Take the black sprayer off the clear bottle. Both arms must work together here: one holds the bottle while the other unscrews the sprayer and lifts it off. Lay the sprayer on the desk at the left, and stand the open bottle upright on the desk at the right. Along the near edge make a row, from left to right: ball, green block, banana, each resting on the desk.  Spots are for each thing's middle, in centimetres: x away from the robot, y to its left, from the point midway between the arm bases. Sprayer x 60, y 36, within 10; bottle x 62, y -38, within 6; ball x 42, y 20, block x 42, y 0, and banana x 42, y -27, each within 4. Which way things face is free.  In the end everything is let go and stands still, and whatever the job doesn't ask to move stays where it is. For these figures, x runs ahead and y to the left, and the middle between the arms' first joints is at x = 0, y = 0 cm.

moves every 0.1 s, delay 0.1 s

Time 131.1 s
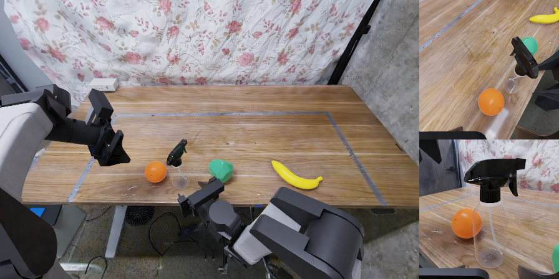C547 R473646333447505585585500553074 L429613344560569541557499418073

R483509524498499497500
R485511522498499496500
R488513519497499496500
R493514511497499495500
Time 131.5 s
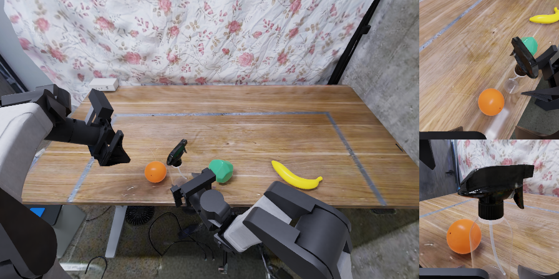C547 R468645340447504585585500553074 L429613344560569541557499418073

R494513509497499496500
R495513509498499496500
R494512510498499496500
R496511509498499496500
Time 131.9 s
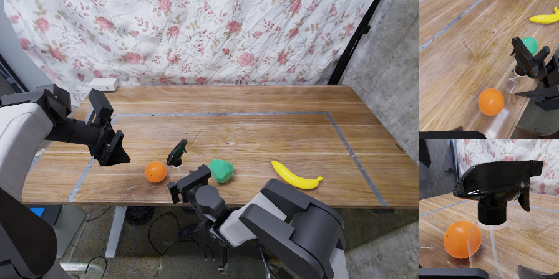C547 R466646343447505585585500553074 L429613344560569541557499418073

R497510507498499497500
R497510506498499497500
R498507504499499498500
R499504502
